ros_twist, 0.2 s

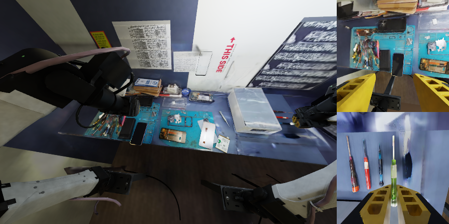R 343 -610 77, 1 -23 -97, -100 2 -2, 6. L 270 217 248, 40 15 -90, 2 -99 -15, 66. Camera 76 5 554, 52 10 -85, 10 -99 -5

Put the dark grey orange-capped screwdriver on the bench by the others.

right_twist: {linear: {x: 0.000, y: 0.000, z: 0.000}, angular: {x: 0.00, y: 0.01, z: 0.01}}
right_gripper: {position: 0.000}
left_twist: {linear: {x: 0.000, y: 0.000, z: 0.000}, angular: {x: 0.00, y: -0.01, z: 0.01}}
left_gripper: {position: 0.068}
